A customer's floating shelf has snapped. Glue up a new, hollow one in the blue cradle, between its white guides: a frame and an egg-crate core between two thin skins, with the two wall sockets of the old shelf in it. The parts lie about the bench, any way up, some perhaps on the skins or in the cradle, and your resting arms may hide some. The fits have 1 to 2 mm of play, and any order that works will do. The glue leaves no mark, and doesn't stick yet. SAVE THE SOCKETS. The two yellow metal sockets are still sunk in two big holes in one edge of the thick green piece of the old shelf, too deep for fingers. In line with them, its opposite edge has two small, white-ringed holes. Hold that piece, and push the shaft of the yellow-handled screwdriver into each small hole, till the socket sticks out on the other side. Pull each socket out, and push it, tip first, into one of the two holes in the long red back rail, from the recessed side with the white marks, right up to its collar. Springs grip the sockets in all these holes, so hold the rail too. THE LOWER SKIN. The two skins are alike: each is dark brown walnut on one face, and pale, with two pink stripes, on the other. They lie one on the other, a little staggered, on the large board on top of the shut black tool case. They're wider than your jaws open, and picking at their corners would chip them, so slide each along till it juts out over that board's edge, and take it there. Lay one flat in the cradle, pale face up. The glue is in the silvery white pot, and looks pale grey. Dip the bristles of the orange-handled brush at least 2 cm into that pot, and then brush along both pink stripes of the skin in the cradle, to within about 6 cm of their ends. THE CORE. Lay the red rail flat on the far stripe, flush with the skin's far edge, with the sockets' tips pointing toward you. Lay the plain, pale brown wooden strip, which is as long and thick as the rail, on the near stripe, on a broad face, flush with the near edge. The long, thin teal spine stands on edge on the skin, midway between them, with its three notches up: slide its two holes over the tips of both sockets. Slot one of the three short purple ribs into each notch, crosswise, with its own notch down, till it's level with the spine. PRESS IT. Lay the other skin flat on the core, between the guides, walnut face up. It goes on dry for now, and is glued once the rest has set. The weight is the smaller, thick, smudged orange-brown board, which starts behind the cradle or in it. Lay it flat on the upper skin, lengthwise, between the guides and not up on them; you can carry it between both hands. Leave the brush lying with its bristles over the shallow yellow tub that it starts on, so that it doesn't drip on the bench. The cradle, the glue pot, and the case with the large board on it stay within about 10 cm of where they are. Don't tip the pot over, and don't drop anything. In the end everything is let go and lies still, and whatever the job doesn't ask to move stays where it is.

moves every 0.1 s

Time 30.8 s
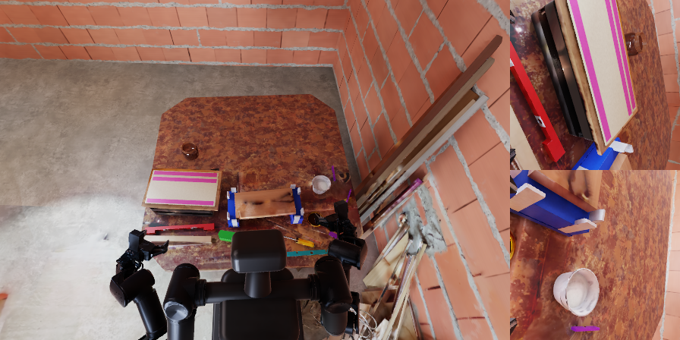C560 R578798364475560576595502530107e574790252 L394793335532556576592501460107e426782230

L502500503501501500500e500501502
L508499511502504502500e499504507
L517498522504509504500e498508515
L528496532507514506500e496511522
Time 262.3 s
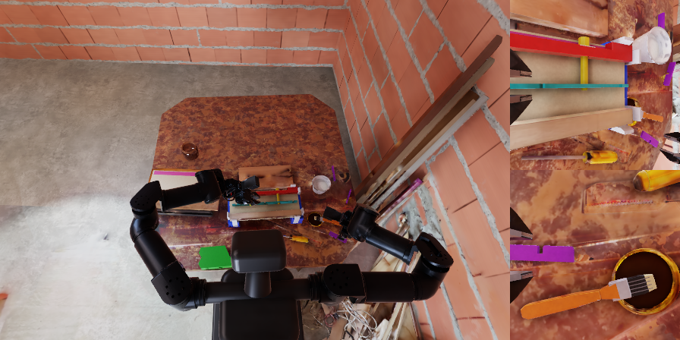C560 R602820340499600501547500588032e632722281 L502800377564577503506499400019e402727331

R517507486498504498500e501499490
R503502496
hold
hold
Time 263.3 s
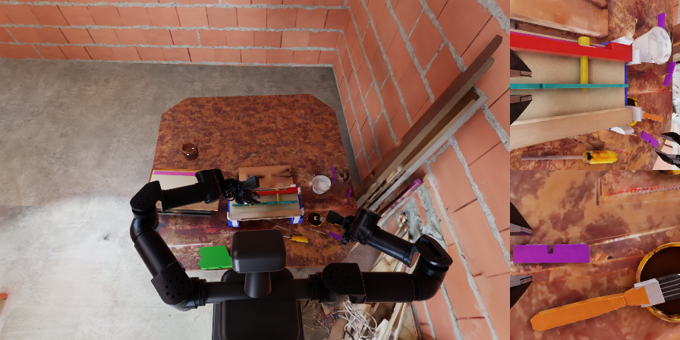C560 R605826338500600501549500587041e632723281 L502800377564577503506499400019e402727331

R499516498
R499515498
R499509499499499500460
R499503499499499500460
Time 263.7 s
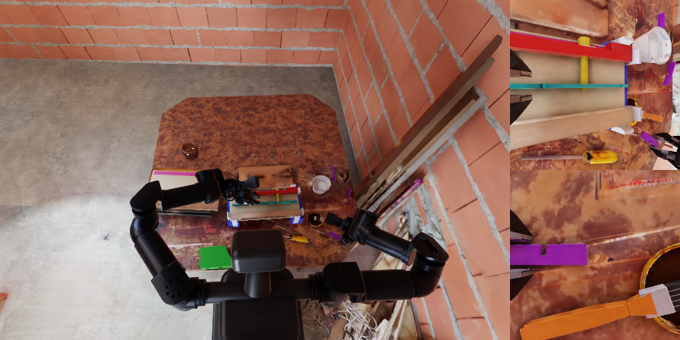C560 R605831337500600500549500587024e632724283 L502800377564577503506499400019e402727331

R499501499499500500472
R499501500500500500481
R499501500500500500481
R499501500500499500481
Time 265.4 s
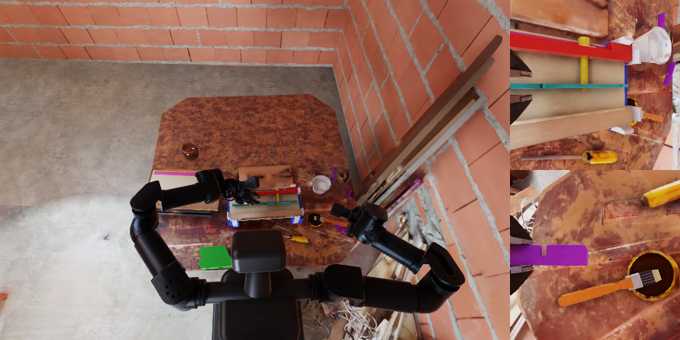C560 R605802338500600500548500588020e633719272 L502800377564577503506499400019e402727331

R492495518504493499490e500502509
R482490535509485498490e500503517
R471485548512478498490e500504524
R460478556515472496490e498503531
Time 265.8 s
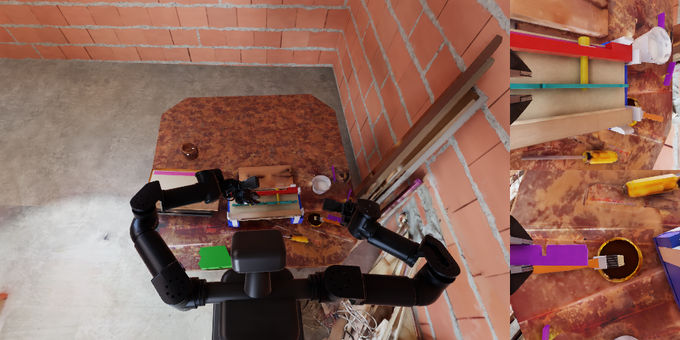C560 R598798350501599511531489595020e633720277 L502800377564577503506499400019e402727331

R451472560517468494490e497502537
R442467557517465492490e494500540
R436464550517463490490e492497542
R433459544518463488490e490493541
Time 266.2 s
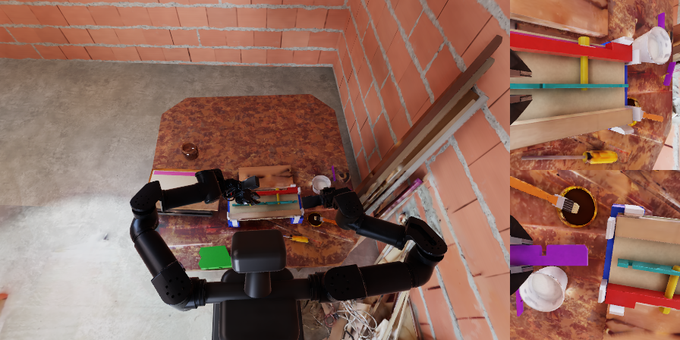C560 R572783375500592540473461588020e629720295 L502800377564577503506499400019e402727331

R434458535518465486490e488491539
R438462525517467485490e487490536
R445468516515471486490e487489530
R455474510513477487490e488490525
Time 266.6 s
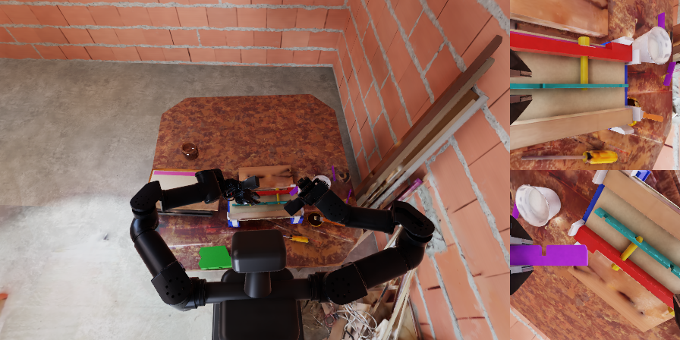C560 R549769384495580560431453556020e624716308 L502800377564577503506499400019e402727331

R466480505510483490490e490492519
R479489502505490494490e494495511
R492495501502496498490e497497504
R498498500
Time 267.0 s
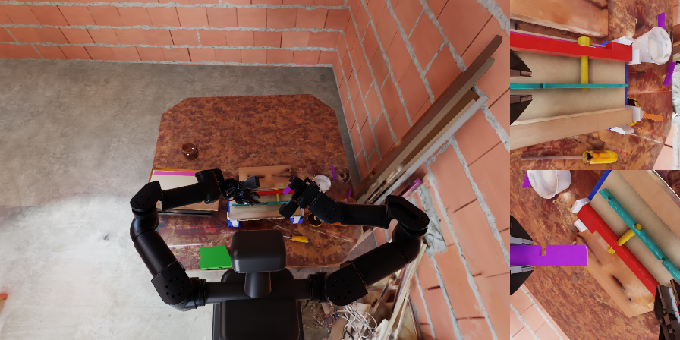C560 R541765385492575565422455543020e621715312 L502800377564577503506499400019e402727331

hold
hold
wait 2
L503498501498499499500e502501501
L511492504493495496500e507506503
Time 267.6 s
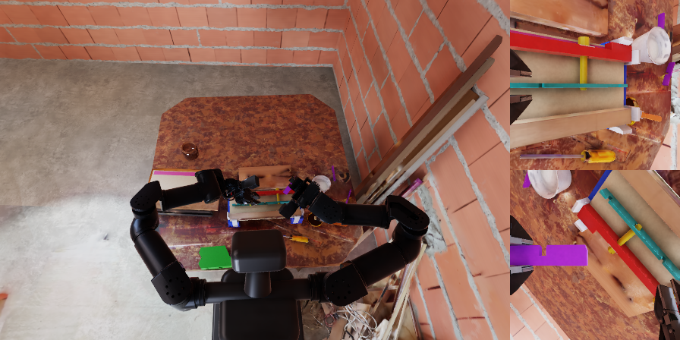C560 R542764385492575565422455543020e621714312 L503799377565576502508496400019e403728332

L522483507486491493500e513512506
L532473506478488488500e519518507
L539463503473487483500e522522507
L539456501469488480500e522524505
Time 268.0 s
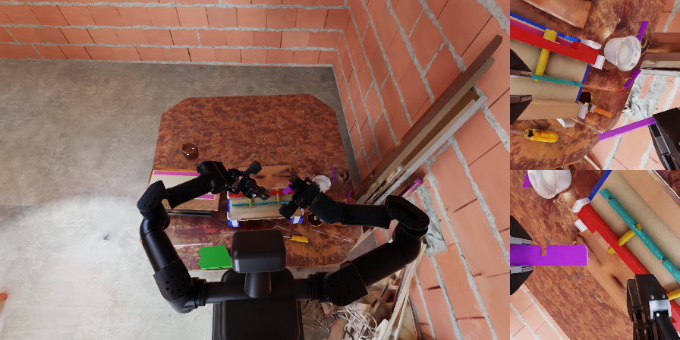C560 R542764385492575565422455543020e621714312 L515787379580559491519460410019e410735334

L535451499468491479500e522524503
L527451501471493479500e520523502
L519458501477495482500e515519500
L510474502486497488500e509512500
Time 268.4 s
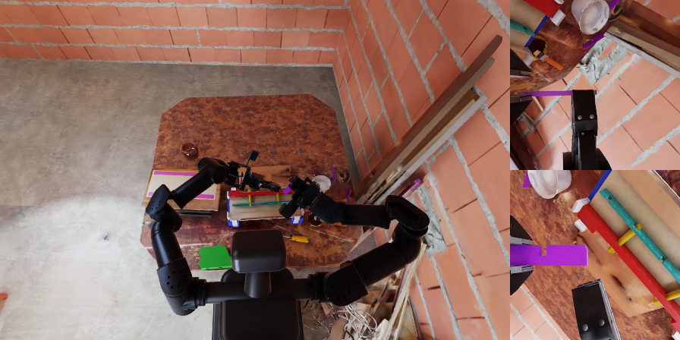C560 R542764385492575565422455543020e621714312 L525770379593531482511428432019e416742335

L505489501495499495500e505505500
L502498500
hold
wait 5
L506501499500500500505
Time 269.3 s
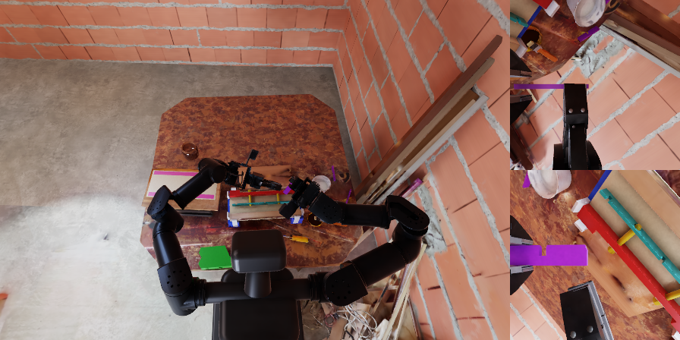C560 R542764385492575565422455543020e621714312 L526767379595526481508424435019e417744335

L511503497500500500505
L511502497
L510502498
L512503498
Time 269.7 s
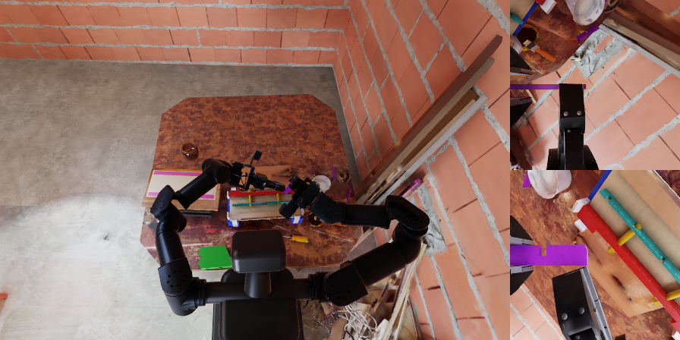C560 R542764385492575565422455543020e621714312 L530769378595527482508425435023e420745336

L513503496
L512503496
L507502498499500500477
L502501499499500500477
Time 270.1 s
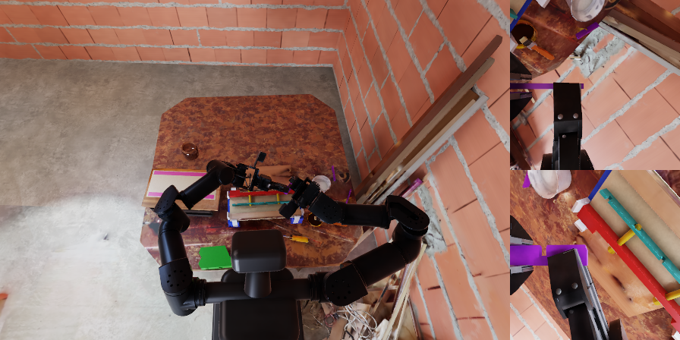C560 R542764385492575565422455543020e621714312 L534770377595526481508424435009e423746336

L500500500500500500487
L500500500500500500495
L500500500500500500495
L500500500500500500495
R500500500500500500514
R500500501500500500514
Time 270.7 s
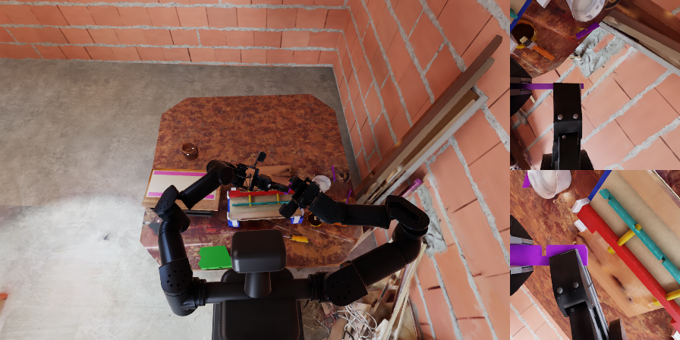C560 R542764385492575565422455543025e621714312 L534770377595526481508424435006e423746336

R500500501500500500511
hold
hold
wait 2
R500497497
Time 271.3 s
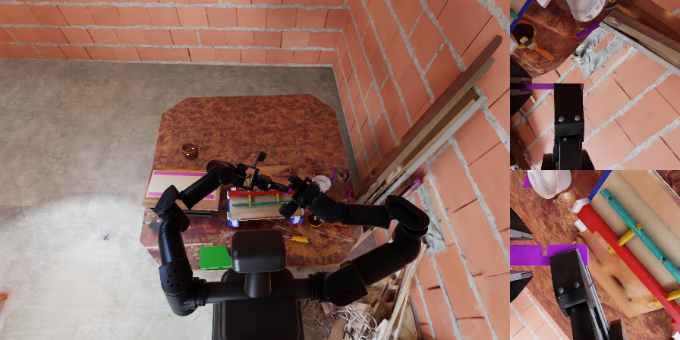C560 R542764385492575565422455543032e622714312 L534770377595526481508424435006e423746336

R500494494
R500492493
R500492494
R501493495
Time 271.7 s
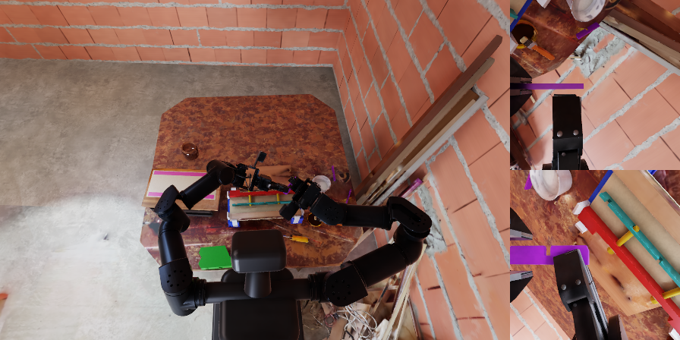C560 R542762382492575565422455543032e622714310 L534770377595526481508424435006e423746336

R501494495
R500494495
R500495496
R500495496
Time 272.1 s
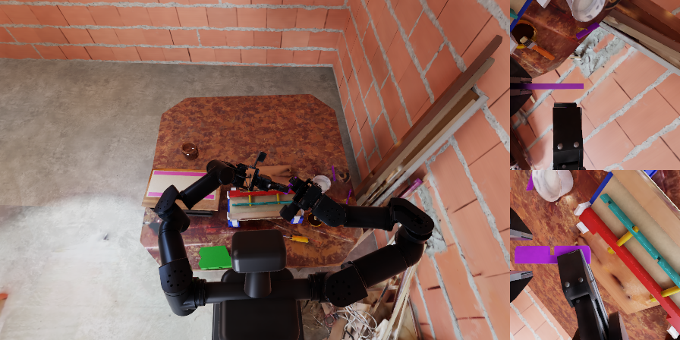C560 R542760381492575565422455543032e623713309 L534770377595526481508424435006e423746336

R501496496
R500496497
R501496497
R500496497
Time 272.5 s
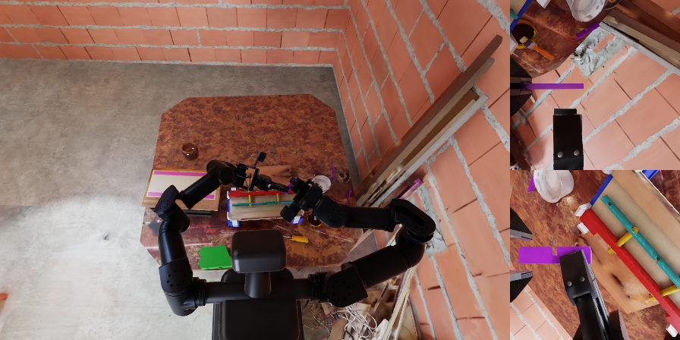C560 R542759380492575565422455543032e623713308 L534770377595526481508424435006e423746336

R500497497
R500497497
R501497497
R501496497
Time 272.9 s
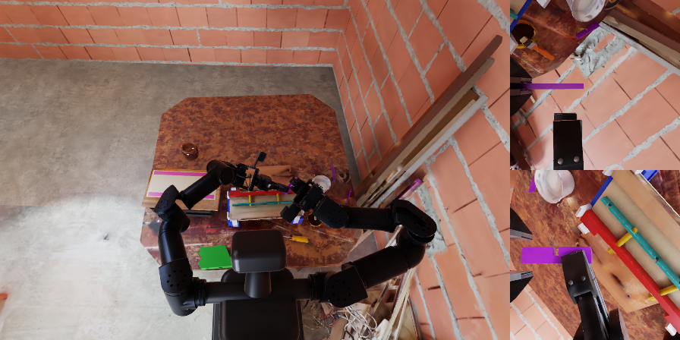C560 R542758379492575565422455543032e624713308 L534770377595526481508424435006e423746336

R500496497
R500496497
R500497497
R500497497
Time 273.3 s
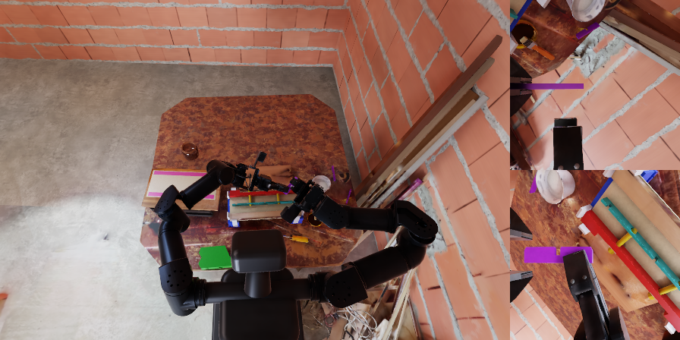C560 R542756378492575565422455543032e624713307 L534770377595526481508424435006e423746336

R500498498
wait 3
Le500500500
L501501502502499501495e498499500
L501503504503497502495e496497500
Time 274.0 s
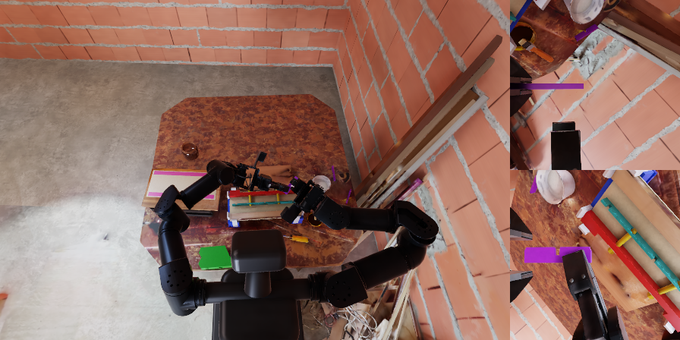C560 R542756377492575565422455543032e624713307 L535770378595527483510425434006e423745336

L501504504504495504495e494496500
L501506505505494506495e493495500
L501506506505493506495e492493500
L499508508505491507495e490492500
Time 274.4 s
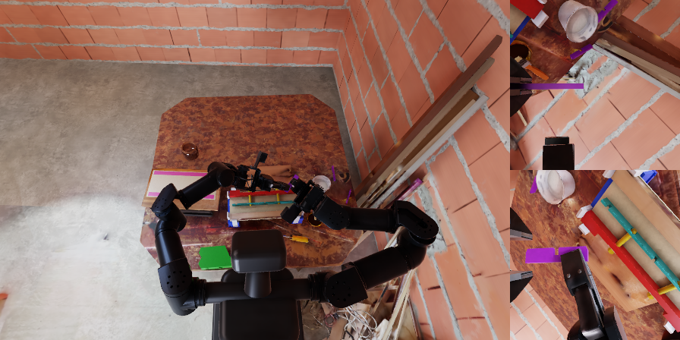C560 R542756377492575565422455543032e624713307 L535772381593536496523431431006e420743336

L496510508506490509495e489492499
L494511508505489509495e488491499
L491512508504488510495e487490499
L486515508504486511495e487490498
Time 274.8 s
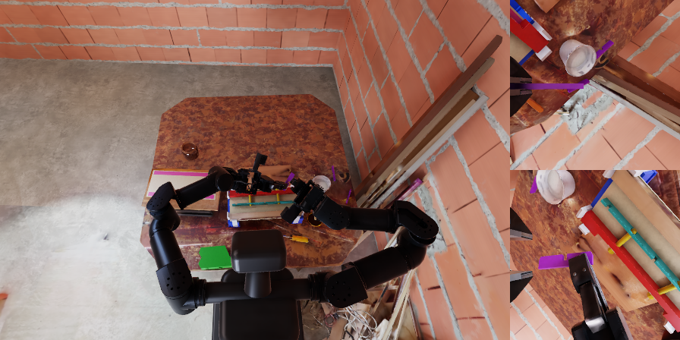C560 R542756377492575565422455543032e624713307 L532777386586549515545440434006e415739335

L483516506503485512495e486489497
L477519504501485513495e486489497
L473520503499484514495e486489497
L467521501498483514495e486489496
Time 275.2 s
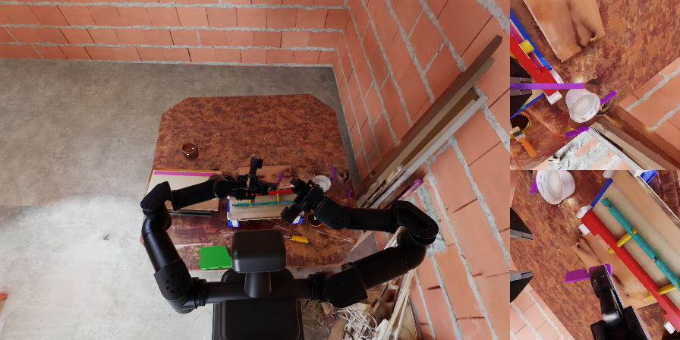C560 R542756377492575565422455543032e624713307 L522784388569564535571452449006e409735334

L463522497497484515495e485489495
L458524494496484516495e486490495
L456522491496484516495e487490495
L454522487494484516495e487491494
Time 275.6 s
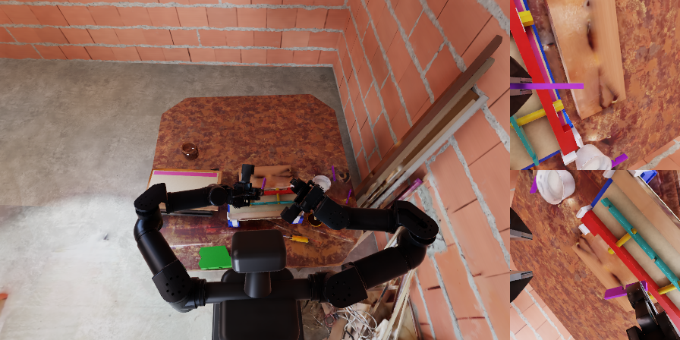C560 R542756377492575565422455543032e624713307 L504794385542580543591468473006e404731331

L454520483494485516495e488492494
L455517482494486516495e489492495
L457515480493488515495e490493495
L461512481494490513495e491494495
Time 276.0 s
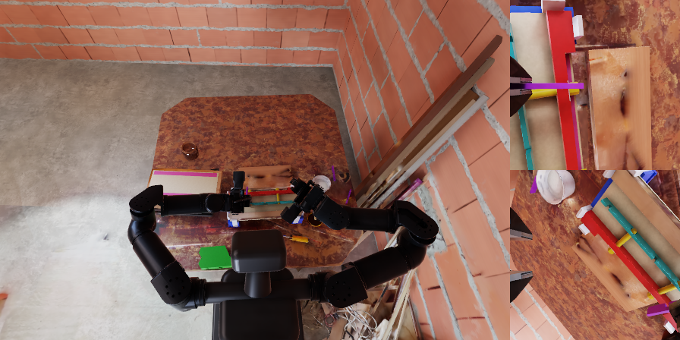C560 R542756377492575565422455543032e624713307 L486801377514591540599488495006e400728329

L466509482495491511495e492495495
L473507484495493509495e494496496
L480504488496495507495e496497497
L488502493498497504495e497498498
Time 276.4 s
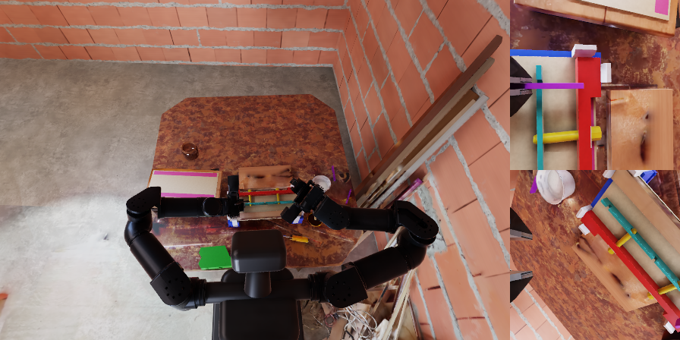C560 R542756377492575565422455543032e624713307 L476803371499594534600499505006e398727328

L496501497e499499499
L499501499
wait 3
L500502499
L500503499
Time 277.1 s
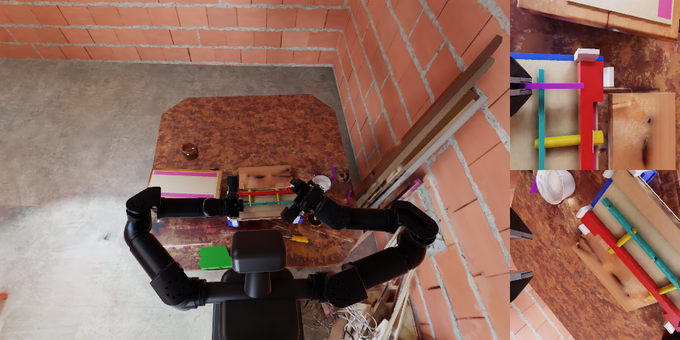C560 R542756377492575565422455543032e624713307 L475804370498594534600500506006e397727328

L500503499
L500503499
L500504500
L500503500e502494502
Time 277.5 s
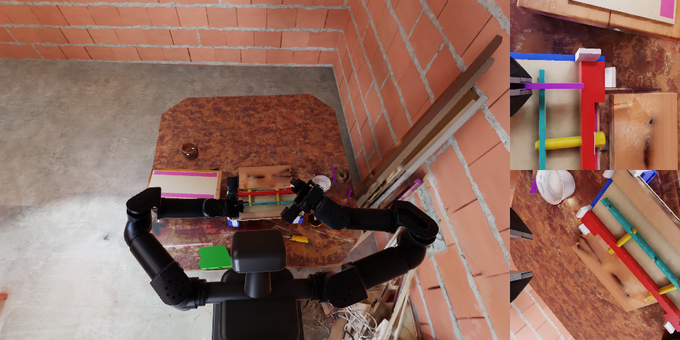C560 R542756377492575565422455543032e624713307 L475805370498594534600500506006e398727328

L500503500e503493503
L501502500
L501502499
hold
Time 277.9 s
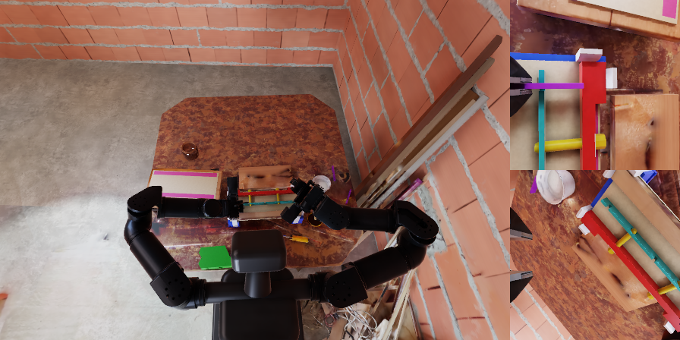C560 R542756377492575565422455543032e624713307 L475805370498594534600500506006e398725328

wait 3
L502502500
L502504499
L501504500
L500503500
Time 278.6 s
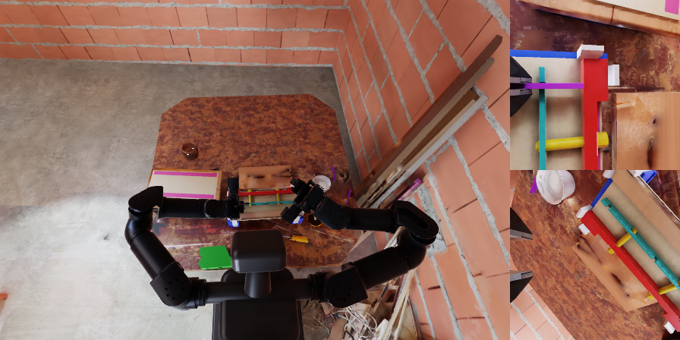C560 R542756377492575565422455543032e624713307 L475807370498594534600500505006e399726329

L500503500
L500503500
L500504500
L500504501e502496502
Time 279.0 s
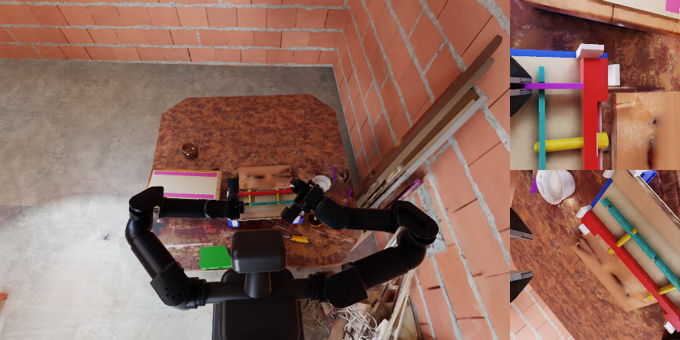C560 R542756377492575565422455543032e624713307 L476807370498594534600500505006e399726329

L500504500e502495502
L499504499
L499504499
L500504498
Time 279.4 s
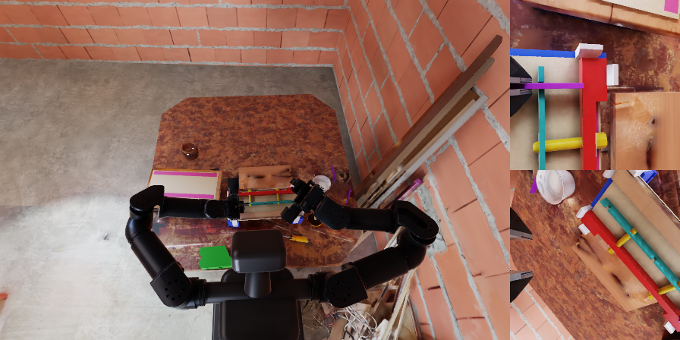C560 R542756377492575565422455543032e624713307 L476807370498594535600500505006e399725329

L500504498
L500504499
L499504499
L499504498
L500504498
L500504499
L499504499
L499504498
L500504498
L500504499
L499500499
L499496499
L499496499
L499497500
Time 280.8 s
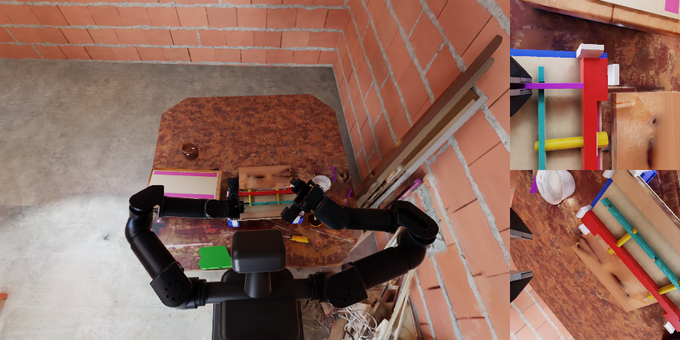C560 R542756377492575565422455543032e624713307 L476807370498594534600500505006e399724329

L499500500
L499502501
L499503501
L499504500
L499504500
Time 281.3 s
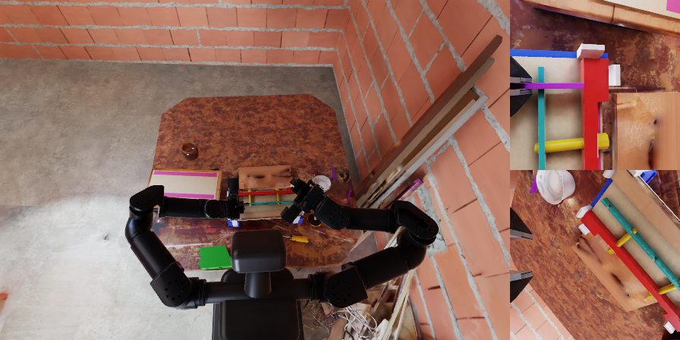C560 R542756377492575565422455543032e624713307 L475808370498594534600500505006e399725329

L499503500
hold
hold
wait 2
L500502501
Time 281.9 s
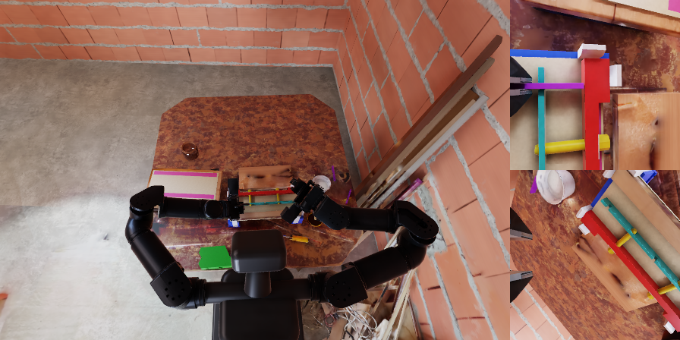C560 R542756377492575565422455543032e624713307 L475808370498594534600500505006e399725329

L500504500
L500505500
L500505500
L500503500
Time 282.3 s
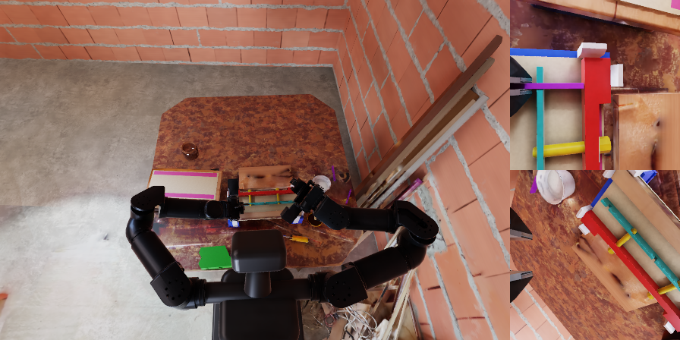C560 R542756377492575565422455543032e624713307 L475810370498594534600500505006e399726329

hold
L500501499500500500514
L500501499500500500513
L500501499500500500510
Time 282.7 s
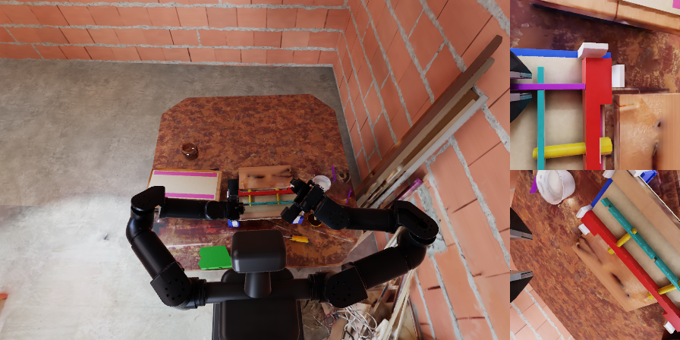C560 R542756377492575565422455543032e624713307 L475810370498594534600500506016e399726329

hold
hold
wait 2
L500494499
L500488498
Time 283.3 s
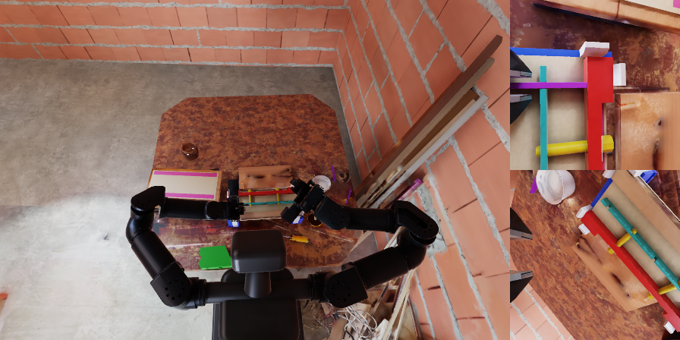C560 R542756377492575565422455543032e624713307 L475809369498594534600500505017e399726329

L500487500
L499486500
L499485498
L499484499
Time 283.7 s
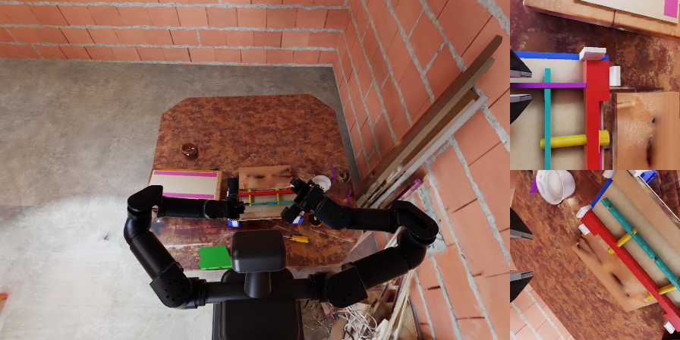C560 R542756377492575565422455543032e624713307 L476804369498594534600500505017e398723329

L499485499e498487499
L499491500e500489500
L499496501
hold
